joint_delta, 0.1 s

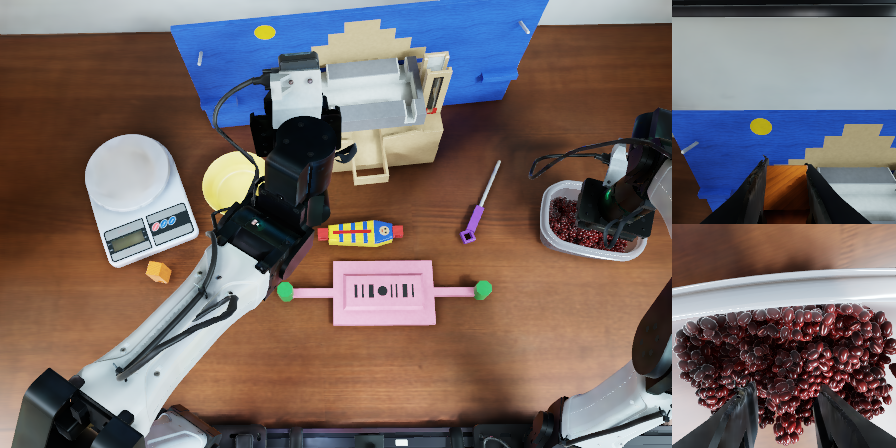R joints -19 105 71 -52 0 0, 333 -359 61, 9 -3 -100, -31 -95 0, 28. L joints -33 84 61 11 -38 -6, 432 96 314, 98 11 -17, 11 -99 0, 22. Camera 29 38 895, 35 1 -94, -1 -100 -1

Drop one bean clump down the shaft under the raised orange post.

R501510474518502501501 L500500500500500500478
